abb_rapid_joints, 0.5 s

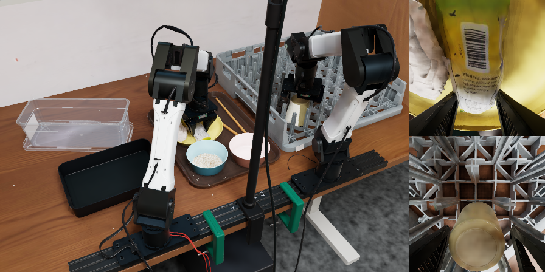R joints -9 75 45 -44 11 32, 252 -331 89, 24 -24 -94, -69 -72 1, 76. L joints -39 128 97 -62 1 -44, 329 -10 26, -1 1 -100, 9 -100 -1, 44. Camera -550 377 811, 69 -32 -64, -42 -91 0
T_ROB_R: MoveAbsJ [-8.8,75.2,45.3,-43.6,10.8,31.5], vmax, fine, tool0;
T_ROB_R: g_MoveTo 76.5;
T_ROB_L: MoveAbsJ [-38.8,127.9,97.4,-61.6,0.6,-43.8], vmax, fine, tool0;
T_ROB_L: g_MoveTo 43.5;

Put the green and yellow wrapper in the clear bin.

T_ROB_R: MoveAbsJ [-6.7,68.9,58.2,-59.0,6.2,23.3], vmax, fine, tool0;
T_ROB_R: g_MoveTo 75.8;
T_ROB_L: MoveAbsJ [-37.1,122.6,104.9,-70.5,0.5,-46.6], vmax, fine, tool0;
T_ROB_L: g_MoveTo 40.7;
